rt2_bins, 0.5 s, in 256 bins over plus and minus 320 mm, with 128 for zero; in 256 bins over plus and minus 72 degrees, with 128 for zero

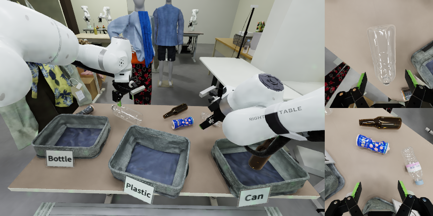R 480 -217 132, 50 21 -84, 59 -79 15, 88. L 643 213 126, 3 5 -100, -83 55 0, 88. Camera -37 5 575, 82 -1 -58, 1 -100 3

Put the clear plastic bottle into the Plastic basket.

0 128 128 128 128 128 128 0 129 130 101 128 128 128 0
